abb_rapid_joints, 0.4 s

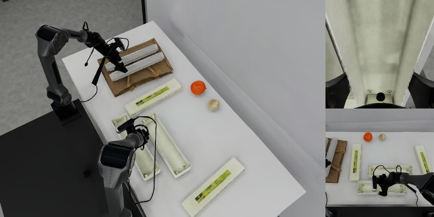R joints 41 114 -50 51 22 -90, 202 2 70, -1 39 -92, -100 -2 0, 82. L joints 29 104 -54 -42 34 68, 353 407 137, 45 -20 -87, 12 98 -16, 99. Camera 85 -472 1157, 26 44 -86, 86 -52 0
T_ROB_R: MoveAbsJ [40.7,113.9,-50.0,50.9,22.3,-90.5], vmax, fine, tool0;
T_ROB_R: g_MoveTo 82.0;
T_ROB_L: MoveAbsJ [28.7,104.2,-54.4,-41.9,34.1,68.3], vmax, fine, tool0;
T_ROB_L: g_MoveTo 99.4;

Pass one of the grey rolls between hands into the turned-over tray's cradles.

T_ROB_R: MoveAbsJ [40.7,114.7,-49.8,50.5,21.8,-90.3], vmax, fine, tool0;
T_ROB_R: g_MoveTo 40.6;
T_ROB_L: MoveAbsJ [28.7,105.0,-53.9,-41.8,33.3,67.9], vmax, fine, tool0;
T_ROB_L: g_MoveTo 99.8;
